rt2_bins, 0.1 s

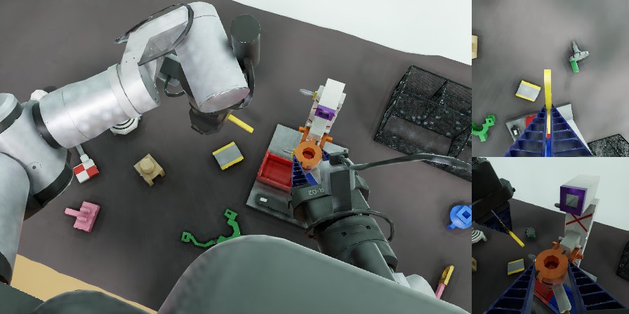R 392 -1 165, 75 55 -37, 59 -81 -2, 44. L 433 166 124, 20 6 -98, 97 -19 18, 7. Camera 114 21 892, 30 12 -95, 36 -93 0

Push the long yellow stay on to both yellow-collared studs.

0 128 128 128 128 128 128 174 129 121 132 133 128 102 255
